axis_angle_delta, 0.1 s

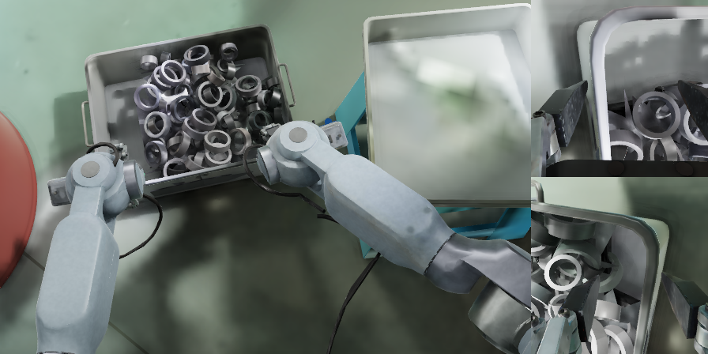R 575 -24 98, 42 7 -90, -88 -20 -43, 54. L 568 259 94, 42 1 -91, 91 5 42, 74. Camera 105 61 1195, 36 -5 -93, -15 -99 0

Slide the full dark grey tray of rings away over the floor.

right position: 1.8 0.1 1.6; rotation: -0.04 -1.00 0.00 3.0; gripper: 5.2
left position: 1.2 0.1 1.1; rotation: 0.01 -0.93 -0.36 1.1; gripper: 7.1
